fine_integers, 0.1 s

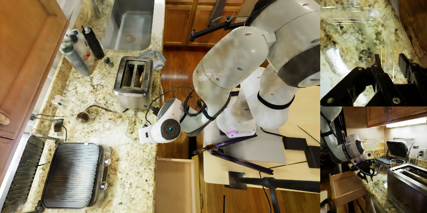R 441 119 47, 25 -15 -96, -84 45 -29, 34. Camera 380 305 859, 3 -40 -91, -100 -8 0
44115,11907,4746,-15319,25573,-3956,3379

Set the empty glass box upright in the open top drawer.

44479,11998,4103,-15365,25426,-3666,3383
